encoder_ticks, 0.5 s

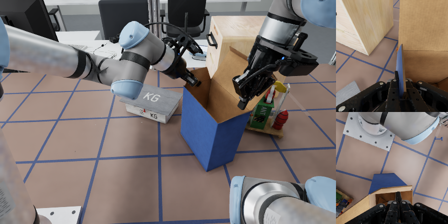R joints 79 -128 118 -75 -80 -212, 235 -234 313, -6 20 -98, -36 91 20, 0. L joints -118 -102 -114 -14 62 30, 445 -153 253, 30 -67 -68, -92 -39 -3, 4. Camera -168 -14 644, 76 -4 -65, -5 -100 -1
2951,596,3388,1192,1137,-361,0,710,891,753,1886,2756,2388,4

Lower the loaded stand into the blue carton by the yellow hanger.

2763,716,3138,1351,1117,-551,0,755,1005,716,1790,2727,2428,20
